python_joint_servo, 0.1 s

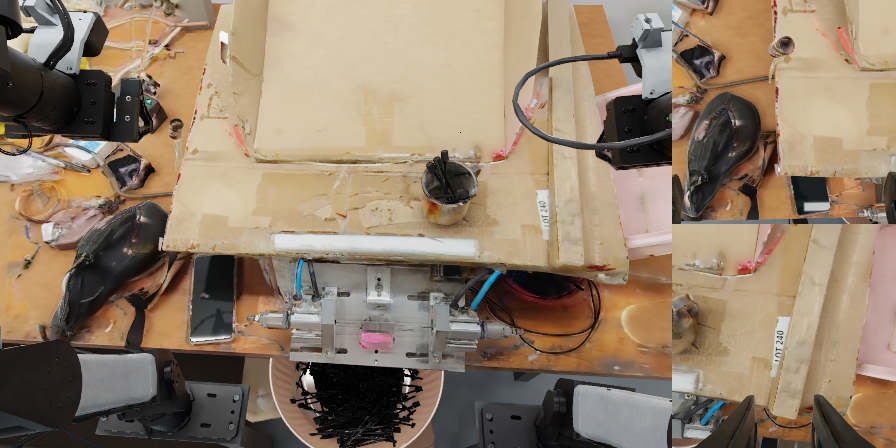R joints -5 75 94 -82 -5 -11, 273 -274 347, 45 6 -89, 14 -99 1, 28. L joints 13 76 98 -84 6 12, 273 314 363, 48 0 -88, 0 -100 0, 98. Camera -81 -4 778, 48 7 -87, 7 -100 -4
right.servo_j([-0.082, 1.314, 1.635, -1.437, -0.094, -0.199])
right.gripper.move(0.028)
left.servo_j([0.223, 1.334, 1.716, -1.466, 0.107, 0.204])
left.gripper.move(0.098)

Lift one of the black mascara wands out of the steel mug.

right.servo_j([0.076, 1.278, 1.558, -1.391, -0.042, -0.131])
right.gripper.move(0.020)
